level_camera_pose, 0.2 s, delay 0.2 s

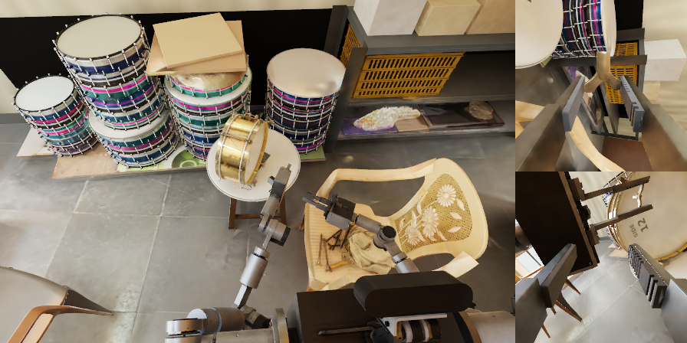R 197 964 572, -88 1 48, 41 53 74, 43. L 128 956 694, 35 26 90, 17 -96 21, 31. Camera 1328, 1 81 58, 100 -1 0
R549741393412501548541553574043 L532739424535526590517404521031

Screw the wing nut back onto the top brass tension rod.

R549741393412500548541553574044 L541741403534541585522409535000
